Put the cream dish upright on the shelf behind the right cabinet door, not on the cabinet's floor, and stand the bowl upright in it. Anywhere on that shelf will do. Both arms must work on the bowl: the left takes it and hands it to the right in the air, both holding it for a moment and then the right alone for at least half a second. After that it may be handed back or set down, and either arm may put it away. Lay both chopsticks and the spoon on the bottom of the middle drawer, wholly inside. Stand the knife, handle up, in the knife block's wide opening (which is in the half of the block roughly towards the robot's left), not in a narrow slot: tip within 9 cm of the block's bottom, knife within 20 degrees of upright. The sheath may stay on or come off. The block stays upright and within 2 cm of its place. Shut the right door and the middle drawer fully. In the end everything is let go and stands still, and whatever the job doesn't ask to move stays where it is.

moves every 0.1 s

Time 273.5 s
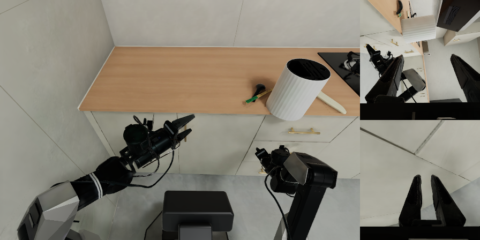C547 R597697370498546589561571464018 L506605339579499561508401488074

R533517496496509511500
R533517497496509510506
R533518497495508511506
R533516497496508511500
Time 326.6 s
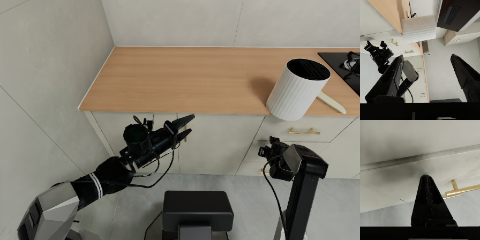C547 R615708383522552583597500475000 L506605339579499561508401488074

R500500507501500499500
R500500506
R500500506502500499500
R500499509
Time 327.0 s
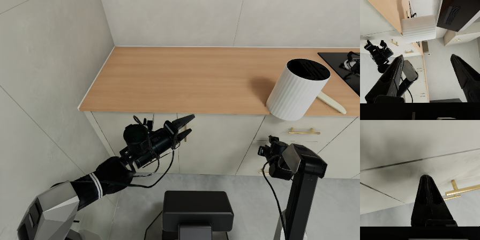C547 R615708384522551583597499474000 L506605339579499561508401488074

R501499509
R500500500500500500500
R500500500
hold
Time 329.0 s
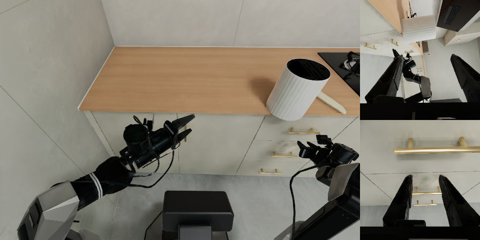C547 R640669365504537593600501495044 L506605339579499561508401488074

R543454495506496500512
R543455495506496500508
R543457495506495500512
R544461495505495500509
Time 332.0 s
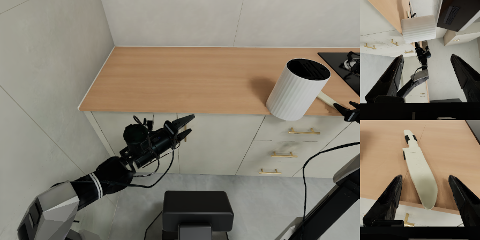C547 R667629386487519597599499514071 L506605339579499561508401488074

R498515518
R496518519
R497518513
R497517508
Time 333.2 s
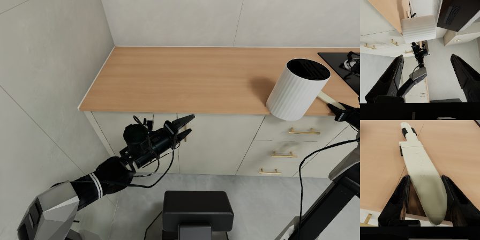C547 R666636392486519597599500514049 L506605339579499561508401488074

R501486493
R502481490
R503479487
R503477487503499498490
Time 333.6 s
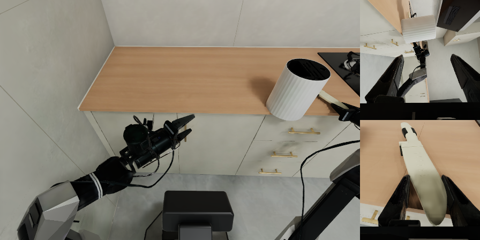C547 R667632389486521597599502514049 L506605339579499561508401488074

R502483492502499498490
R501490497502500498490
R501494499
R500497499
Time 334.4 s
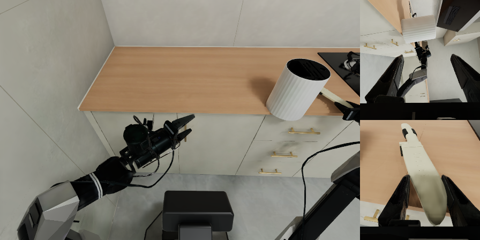C547 R667629387486519597599500514049 L506605339579499561508401488074

hold
R501504501
R501504501
hold
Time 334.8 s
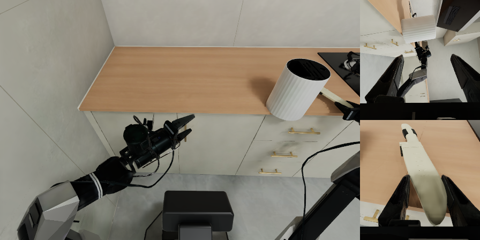C547 R667629387486519597599500514049 L506605339579499561508401488074

hold
hold
hold
hold
R501489493504502499490
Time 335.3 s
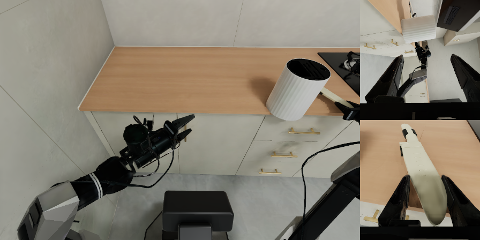C547 R667629387487518597599500514049 L506605339579499561508401488074

R502478486507504499490
R500467478509507498490
R499457476512508496490
R498455475512508496490
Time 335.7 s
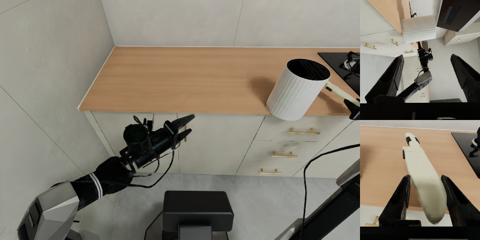C547 R669619381495507600600498505046 L506605339579499561508401488074

R498471483507505497490
R497474483507505498460
R498470481509506498460
R496464477511508496460
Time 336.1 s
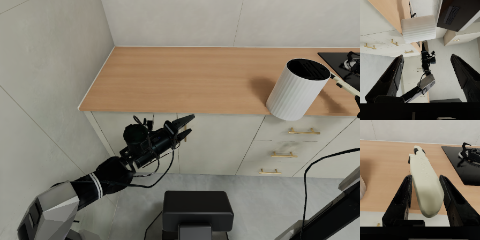C547 R669610375502496600600495497043 L506605339579499561508401488074

R497473483508506496490
R488475483507505496490
R484475482508506496490
R479470478510507494490
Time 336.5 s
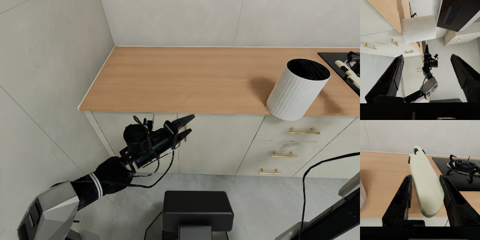C547 R666601368511486598599491488043 L506605339579499561508401488074

R483475484507504495490
R476481486505504495490
R471485486505505494490
R462484484506505492490
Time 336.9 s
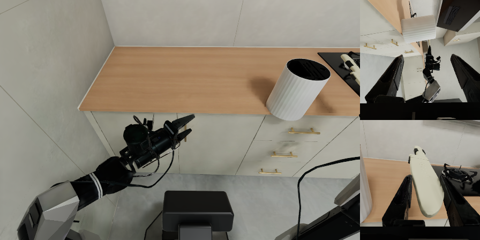C547 R658596363516479596597485481043 L506605339579499561508401488074

R472484488505503494490
R470486488504503494490
R468491489503504493490
R460491487503503493490
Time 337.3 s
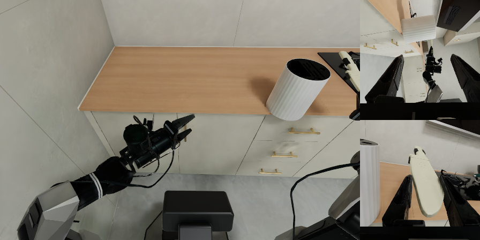C547 R647593360519474595594478475043 L506605339579499561508401488074

R470490490503502495490
R470488489504502494490
R467491488504504493490
R460492487503504492490
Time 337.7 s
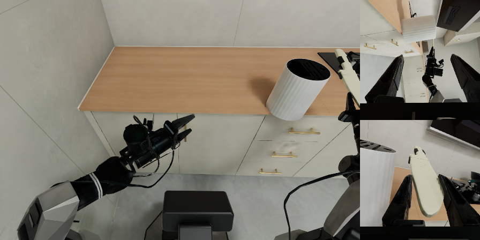C547 R636591357521470593591471470043 L506605339579499561508401488074

R470492490503502494490
R469490489504501494490
R467492489503502492490
R459493488502501491490
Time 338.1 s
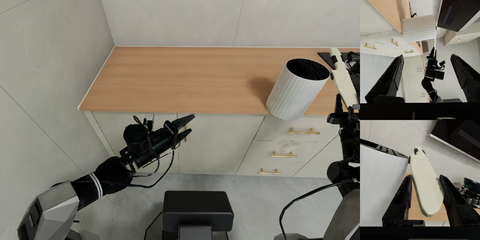C547 R625590353523466591586463465043 L506605339579499561508401488074

R469493491503499494490
R467494491503498493490
R465496492501499491490
R459497490501499490490
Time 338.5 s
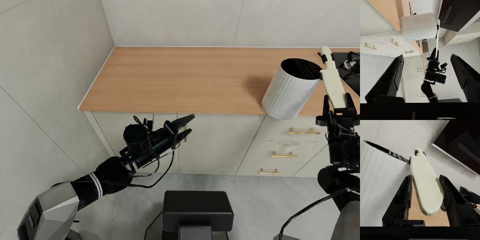C547 R613588351518462591581454465043 L506605339579499561508401488074

R471498493501498494490
R472499493501498494490
R467500493500499491490
R458499492500497489490
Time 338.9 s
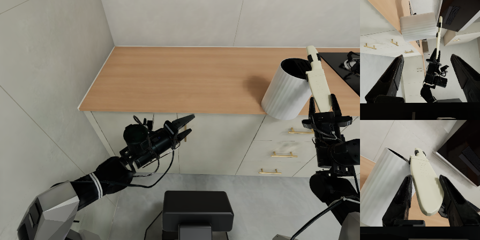C547 R601588349512461591576444466043 L506605339579499561508401488074

R472499493500497493490
R473500494500497493490
R468501494500498490490
R459501493500496488490
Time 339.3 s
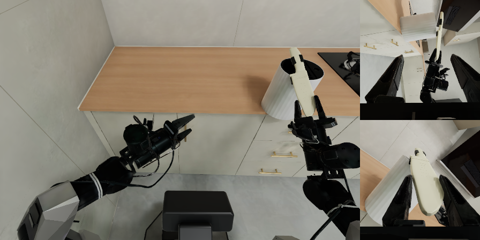C547 R589589348504461592568434469043 L506605339579499561508401488074

R473499494500497493490
R473500493500496493490
R469502493500497490490
R461504492501495488490
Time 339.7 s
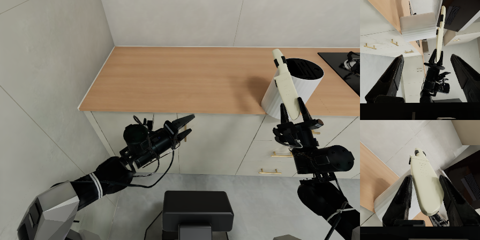C547 R577590346495462592559424472043 L506605339579499561508401488074

R461507493501496488490 L504500503499500498500
R461508493501495488490 L508500506496500497500
R462509494500495489490 L510502508495500497500
R463512495500495489490 L511501509495500497500
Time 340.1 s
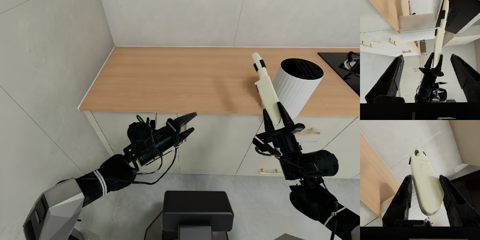C547 R563593344484463592547415474043 L508605341579499561504400493074

R462514496500494488490 L512501509494499496500
R464514497500494488490 L512501509494499496500
R465515496501494489490 L509501505497500498500
R466515496501495489490 L504501502
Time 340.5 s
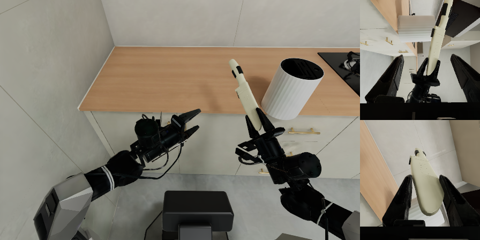C547 R550597342471466589533409476043 L512605343579499561500400499074

R469515497500495490490
R479511498500497493490
R484509498500498494490
R485507498501498495490
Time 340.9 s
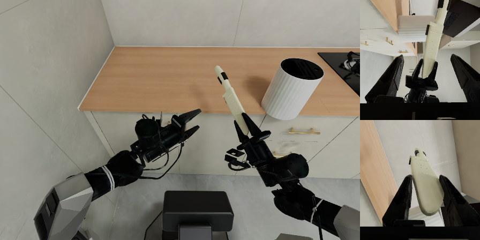C547 R541601341464469588524406477043 L512605343579499561500400499074

R485506498501498495490
R487506499500498496490
R490505499500498497490
R492504499500499497490
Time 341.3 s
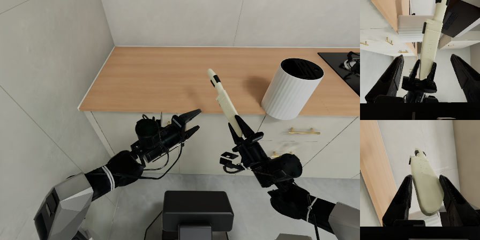C547 R537604341460471587520405477043 L512605343579499561500400499074

R492503499500499497490
R492503499
R492503499501499498490
R495502499
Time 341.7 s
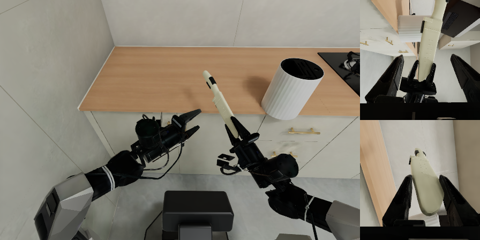C547 R534605341458472586517404477043 L512605343579499562500400499074

R498501500
hold
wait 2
R498501498501495496490
R497503497502491493490
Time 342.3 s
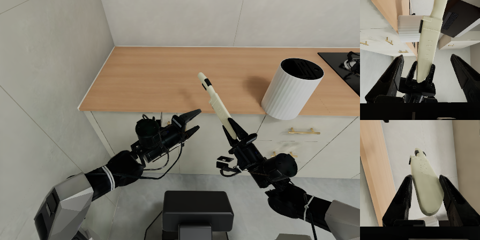C547 R532606340451473583514404478043 L512605343579499562500400499074

R500503497503489491490
R502502496504488490490
R502502497504488490490
R503501497504489490490
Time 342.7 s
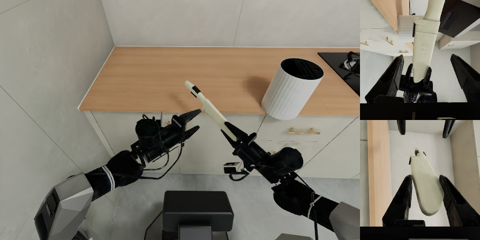C547 R530608338432479570504403475042 L512605343579499562500400499074

R504499499502494495490
R505497501
R503496500
R502497499
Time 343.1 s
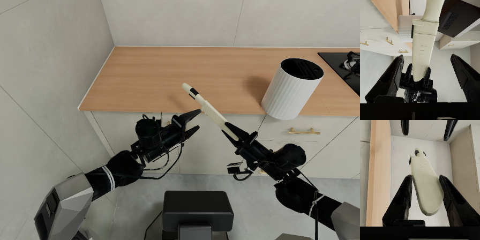C547 R531608338429481568502403474042 L512605343579499562500400499074

R502497499
R502498500
R501498500
hold
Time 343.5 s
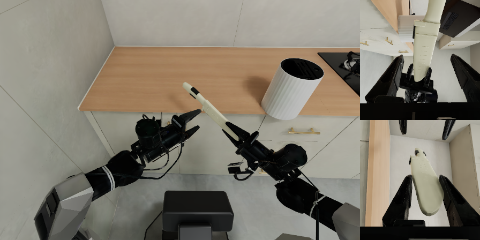C547 R532608338429480568503403474042 L512605343579499562500400499074

hold
hold
hold
L508500507502500503500
L517499513505500506500
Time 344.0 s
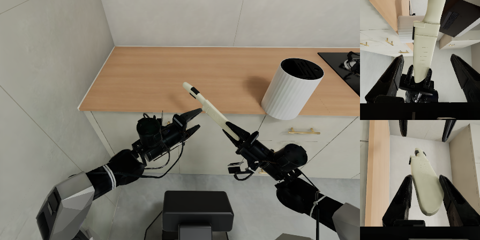C547 R532608338429480568503403474042 L513604345579500562502400497074

L522500517505500505500
L520501515503500503500
L515501512502500503500
L510499507
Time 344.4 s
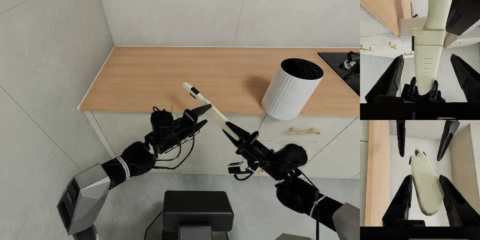C547 R532608338429480568503403474042 L520605350579501562507400493074

L508498506
L507499506
L507500506
L507501506
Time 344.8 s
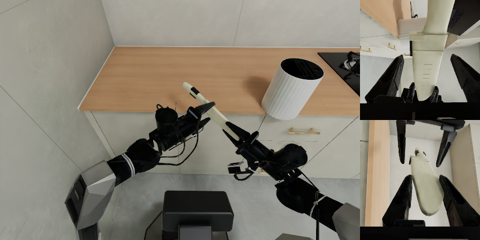C547 R532608338429480568503403474042 L523605352579501562507400493074

L506500505
L506500505
L506500504
L503500502501500500460
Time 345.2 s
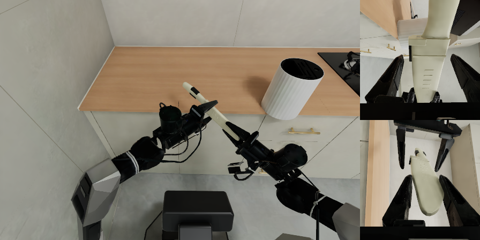C547 R532608338429480568503403474042 L525605354579501562507400493067

L501500501501500500460
L500499500500500500460
L500498500500500500460
L500499500500500500460
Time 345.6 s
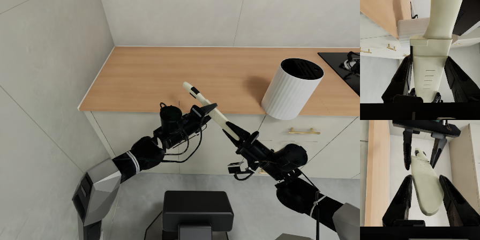C547 R532607338430480568503403474042 L526605354579501562507401493048

L500499500501500500460
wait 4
R500501500500500499524
R500501500500500499524
R500501500500500500521
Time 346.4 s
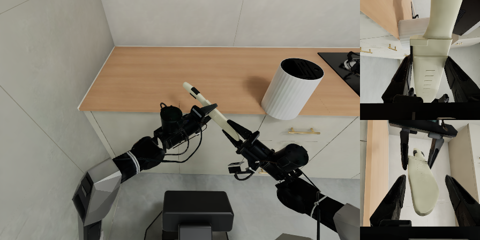C547 R532607338430479568503404473063 L526606354579502562508401493048

R499503501 L499498500
R499503501 L499497500
R499503501 L499497499
R500502501 L499497499
R507504492 L499497500
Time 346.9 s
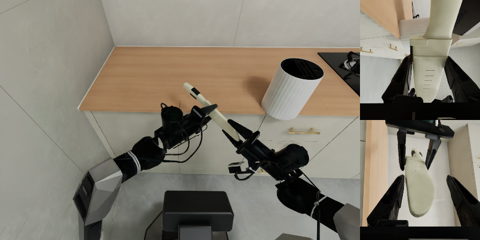C547 R532607337430479568503404473065 L526606354579502562508401493048

R515505484 L499497500
R524504475500501500500 L499498500
R529501471
R524500476501502501500
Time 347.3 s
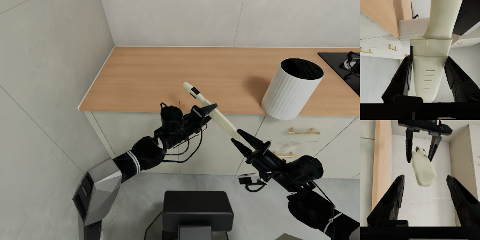C547 R539610330430480568502403474065 L526606354579502562508401493048

R524501489498507501494
R525504499495512500494
R526505509493515500489 L500500500505500504490
R524503513493516500492 L500500500510500508490
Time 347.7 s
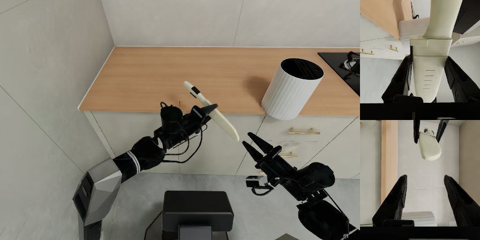C547 R549613331442487581498402483055 L526606354579502561512401488048

R523503517492517500489 L500500500512500510490
R521504518492516500493 L500500500514500511490
R521504518492516500489 L500500501514500511490
R521506520491517499492 L500500501514500511490
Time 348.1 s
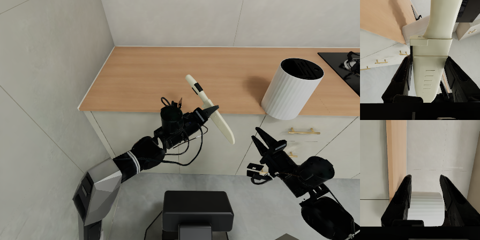C547 R558615338463497593495400495042 L526606354579502561527409468048

R520508523491517499488 L500500501514500511490
R519508525491516500492 L500500501514500511490
R517511531492515501486 L500500501514500510490
R515511535493515501490 L500501501513500510490
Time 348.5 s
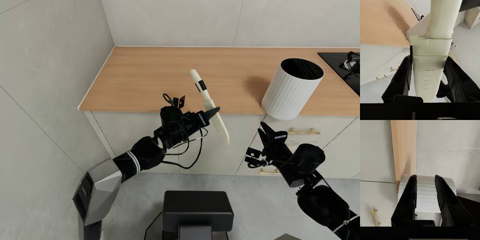C547 R566617347485507599496400506027 L526605354579501561540423450048

R510511528494511500494 L500502500509500507490
R508511529495510500490 L500502500508500506490
R510512533495511500490 L500501501509500508490
R509513535495511501494 L500500501509500507490
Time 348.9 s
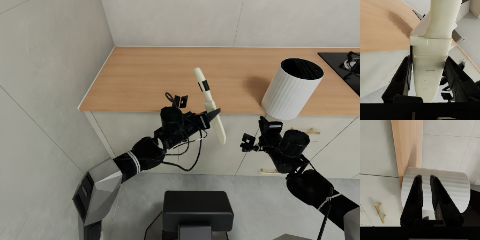C547 R570620358500513599498401513015 L526606354579501561547434441048

R508514536495511501492 L500500501510500507490
R508514537495511501493 L500501501510500508490
R507513535496509500500 L500502501509500508490
R508513536496508500500 L500501501510500508490
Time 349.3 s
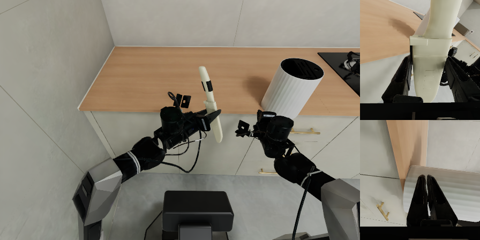C547 R573624370513517598501402517006 L526606354579501561553449432048

R510513537496507501500 L500501501511500509490
R509511530497506500500 L500501501508500507490
R509511527498504500494 L500501501508500507490
R508508525499502500494 L500501501509500507490
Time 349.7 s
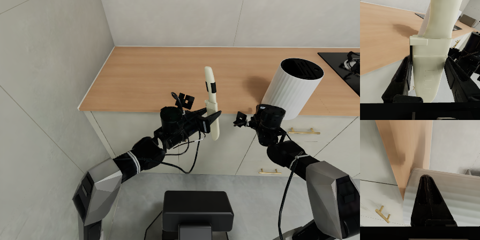C547 R577627381519520596503402520000 L526606354579501561558465426048

R509507523 L500501501508500506490
R506505517 L500501501505500504490
R505504514 L500502501505500504490
R504503512 L500502501505500504490
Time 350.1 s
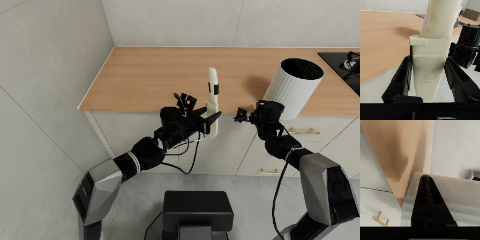C547 R579628387519520596504402520000 L526606354579500561559476423048

R504503511 L500502501504500504490
R504503510 L500501501504500503490
R504502509 L500501501503500503490
R503502509 L500501501503500503490
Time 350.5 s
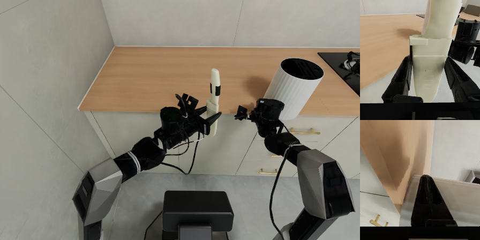C547 R580629390520520596504402520000 L526606354579500561560483422048

R503502509 L500501501503500503490
R502502507 L500501501502500502490
R502502504 L500501501507501506490
L500501502513501510490
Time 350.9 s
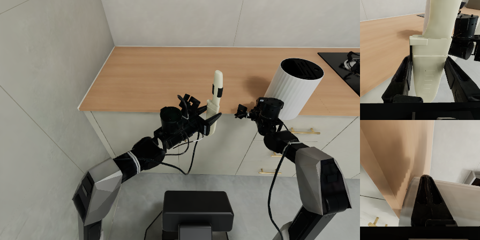C547 R581629392520521596504402520000 L526606354580501561560494421048

L500501502508500506490
L500501502
L500502501
L500502501
L500503501
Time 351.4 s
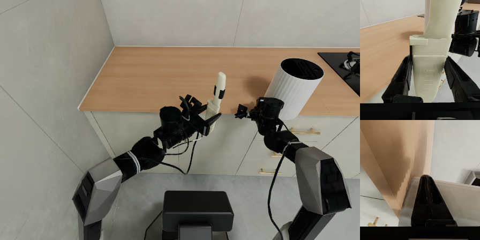C547 R581629393520521596504402520000 L526605354580500560560500420048

L500502501
L500502501
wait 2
R505500500
R511500500
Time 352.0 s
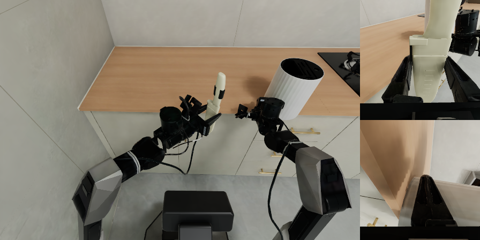C547 R582630393519521596504402520000 L526606354580500561561500420048

R516500499
R516499499
R510499498
R509498498
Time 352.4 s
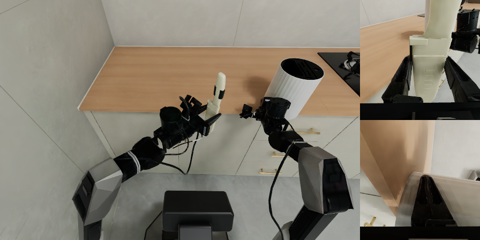C547 R586630393518521596504402521000 L526606354580500561561500420048

R510498498
R512498498
R510499498
R509499498
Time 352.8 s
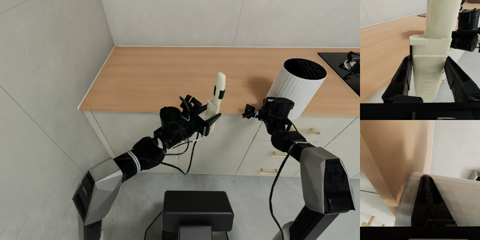C547 R588630393518521596504402520000 L526606354580500561561500420048

R510499498
R511499498
R509499498
R506499498
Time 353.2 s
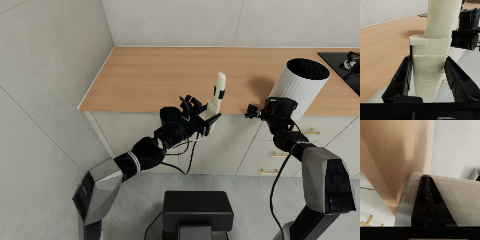C547 R591630393518521596504402520000 L526606354580500561561500420048

R503499498
R503499498
R503499498
R503499498
R502500499
hold
